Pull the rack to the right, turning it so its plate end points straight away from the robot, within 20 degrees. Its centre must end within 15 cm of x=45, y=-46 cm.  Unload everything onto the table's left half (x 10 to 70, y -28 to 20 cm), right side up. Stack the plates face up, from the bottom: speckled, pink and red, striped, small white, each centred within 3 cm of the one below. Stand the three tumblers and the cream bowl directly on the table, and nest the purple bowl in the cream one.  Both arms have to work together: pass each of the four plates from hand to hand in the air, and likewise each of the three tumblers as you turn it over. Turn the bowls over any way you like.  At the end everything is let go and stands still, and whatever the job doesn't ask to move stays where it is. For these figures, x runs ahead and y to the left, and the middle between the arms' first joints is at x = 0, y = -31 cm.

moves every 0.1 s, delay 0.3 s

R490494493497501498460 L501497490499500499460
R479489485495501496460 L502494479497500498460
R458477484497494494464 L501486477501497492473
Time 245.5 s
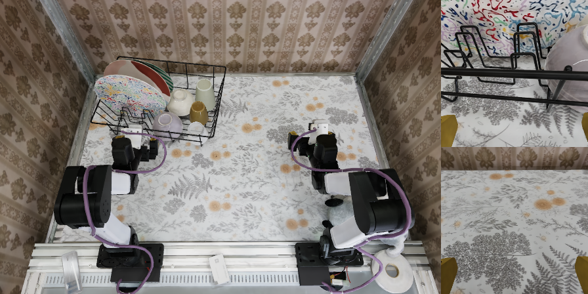C560 R575723393498539592600500502093 L424729390496543590600510500093

R445467488501488492484 L500475482505495486494
R438473493503481488492 L496478492508491477500
R434480496504476484500 L493482497508489470500
R434486496504472480500 L490486501508486465500
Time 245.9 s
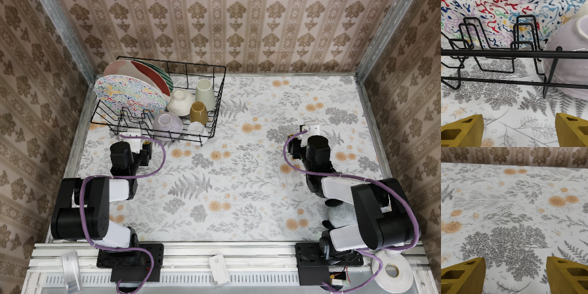C560 R567722389495542591600497507047 L425729385496545589600509500051

R432489497505470479500 L490483503510485463500
R429492497505468478500 L490480505512485463500
R426495494506467478500 L489479505512484462500
R424494493506465479500 L489480505512484462500
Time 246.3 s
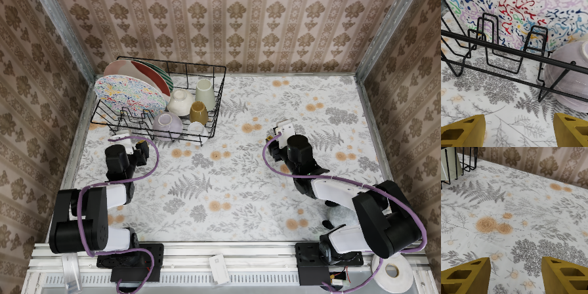C560 R543716386475541588593484534039 L422726382495542591597481514048

R424494492507465480500 L489481505512484462500
R425494491508464481500 L488482505512484462500
R425496489508464481500 L488483505511484462500
R425497488509463481500 L488485504511484462500
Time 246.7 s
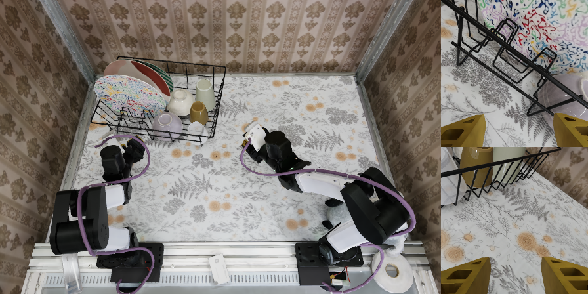C560 R524716385459544580575467557039 L419723382493538592584453526048

R425497488510463482500 L488486504511484462500
R431498493510468484500 L487485504511483462500
R436500497510472487500 L486484505511483462500
R450504502508480491500 L487485509511485467500
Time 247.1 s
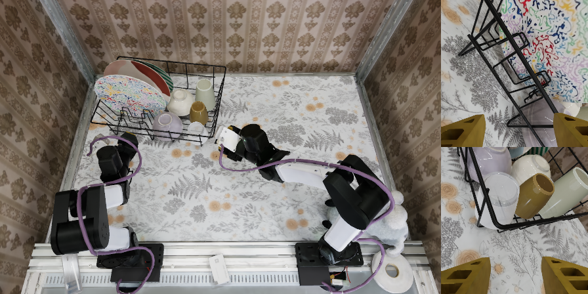C560 R500714383441548565545452575039 L416721383490534593557425534048

R462507506506487494500 L486484514511486472500
R477506504503492496500 L487486517509490482500
R484503502502495498500 L487484520508492489500
R489498499501496499500 L489480518509494495500
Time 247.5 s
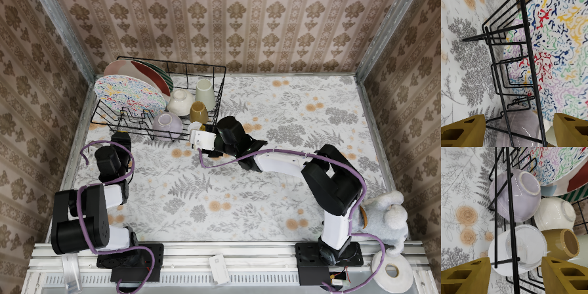C560 R479715383431550552516440578039 L414721383487533593518408535048

R490496498501496500500 L490479514508495498500
R490496498501496500500 L491480510508496500500
R491497498501496500500 L491480510507496501500
R491497498501497500500 L492480510507497501500
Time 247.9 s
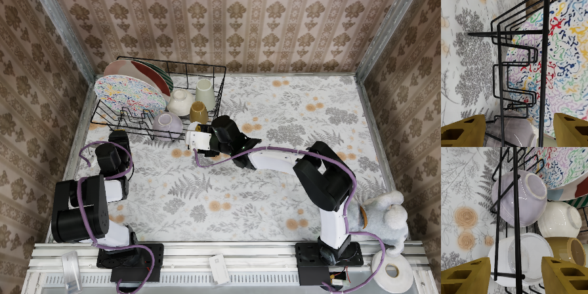C560 R477717385431551551512439578039 L413723386487535593503406535048

R491497498500497500500 L492480509507497501500
R492498498 L493483508506497502500
R495499498 L495489504504498501500
R498501498 L497495502
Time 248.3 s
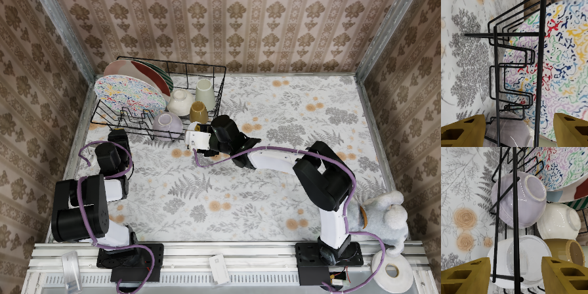C560 R476717385430551551511438578039 L413721387486533593502406533048

L499498501
hold
hold
hold
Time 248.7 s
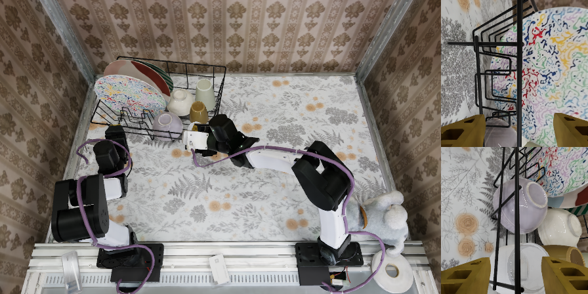C560 R474716384429551549510438578039 L411718388484528594503404529048

hold
R493502504 L497502508
R485505508 L493503516501500500500
R477509512 L491506525
R474513514 L491508528
R479512513 L495506524
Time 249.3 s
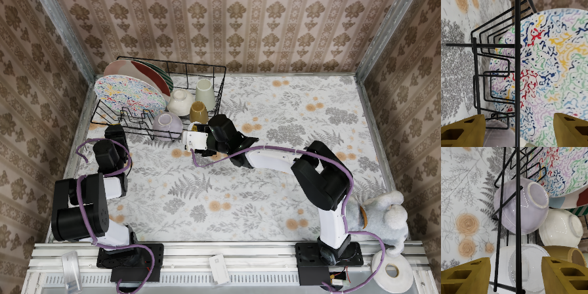C560 R474716384429551549510438578039 L411717389483528594503404529048

R486510512 L498503517501502500500
R495505509 L502500508
R500501506 L503500503
R502500504501502500462 L504502501499502500460
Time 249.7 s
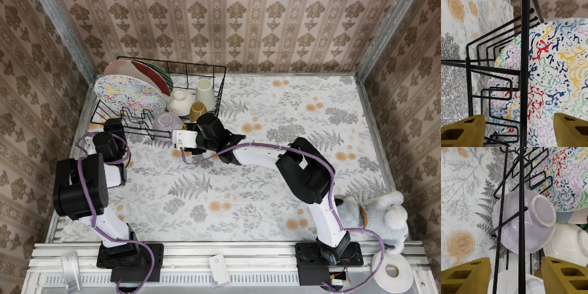C560 R464721388428551547508438578039 L406721398481529594502404529048

R502500504501502500462 L504503500499502500460
R503499504501502500484 L504503500499502500471
R502503501 L504503500499502500492
R503503501 L504502500
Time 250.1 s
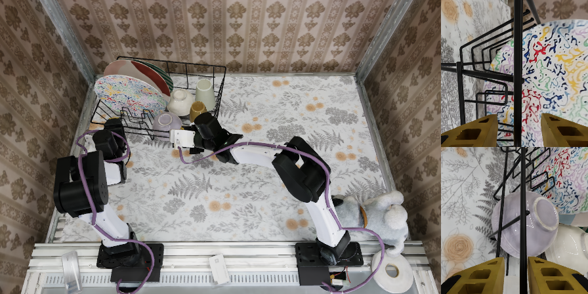C560 R463721389428551548508438578011 L406720399481528594502404529018

R502503501 L504502500
R502503500 L503502500
R502503501 L503502500
R502503500 L502502500
R502503500 L502502500
R502503500 L501502500
R502503500 L502501500
R502503500 L502502500
R502503500 L502501500
R502502500
R502503500
R502502500
R502503500
R502502500
R501502500
R505502499 L503501499
R508501498 L505501498500499501496
R513500497500500500496 L510501497
R518500495 L515501496
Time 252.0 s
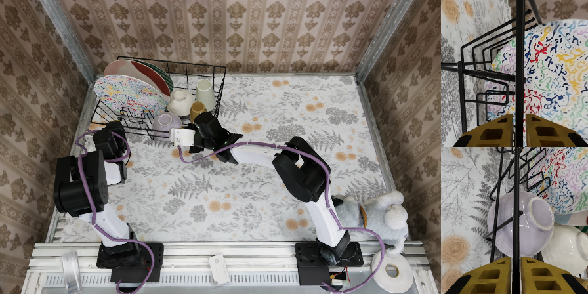C560 R463721390428550548509438578005 L406721399481528594502404529004

R525500493 L522501494
R529500492 L525501493499498501496
R533500491497499498496 L529501491
R536500490497498498496 L531501489498497501496
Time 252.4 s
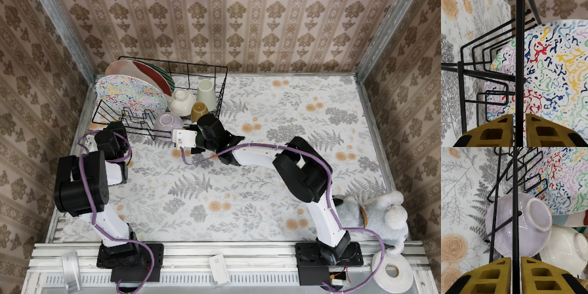C560 R465721390427547550511436576005 L408721399481527594502404528004

R538500488497498498496 L533501488498497501496
R538500488497498499496 L533500487498498501496
R538500487497498499496 L533500487498498501496
R537500487497498499496 L533500487498498501496
